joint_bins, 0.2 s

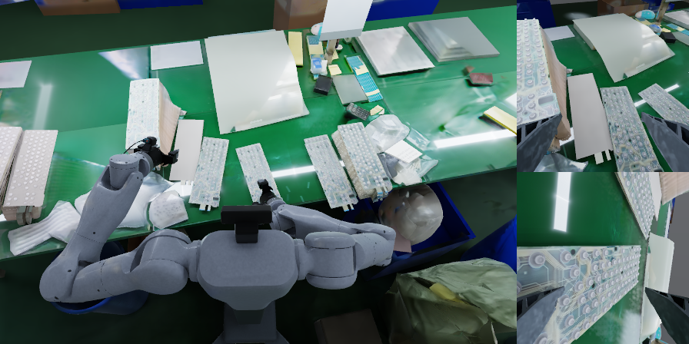R joints -65 -43 14 -112 -36 45 10, 406 -52 47, 78 29 -55, 52 19 84, 82. L joints 109 -23 -114 -125 -83 51 12, 450 293 283, 76 -23 -60, -27 -96 3, 83. Camera -198 -6 1216, 51 -3 -86, -2 -100 2

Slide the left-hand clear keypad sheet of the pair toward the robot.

117 146 129 116 131 126 116 254 128 128 128 128 128 128 128 255
